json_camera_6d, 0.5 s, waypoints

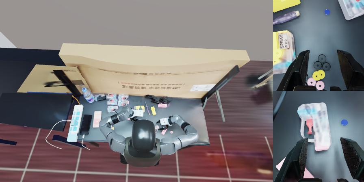R 174 283 1110, -74 44 51, -20 -87 46, 48. L 17 214 1101, 50 44 75, -9 89 -46, 42. Camera 1152, 1 -46 -89
{"right": {"position": [0.174, 0.283, 1.110], "rotation": [-0.645, -0.238, -0.726, -0.197, -0.866, 0.459], "gripper": 0.048}, "left": {"position": [0.017, 0.214, 1.101], "rotation": [0.864, -0.161, -0.477, -0.087, 0.885, -0.457], "gripper": 0.042}}

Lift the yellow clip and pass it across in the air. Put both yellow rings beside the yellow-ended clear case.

{"right": {"position": [0.169, 0.257, 1.106], "rotation": [-0.663, -0.398, -0.634, 0.057, -0.872, 0.487], "gripper": 0.048}, "left": {"position": [0.001, 0.217, 1.113], "rotation": [0.884, -0.142, -0.445, -0.092, 0.882, -0.463], "gripper": 0.041}}
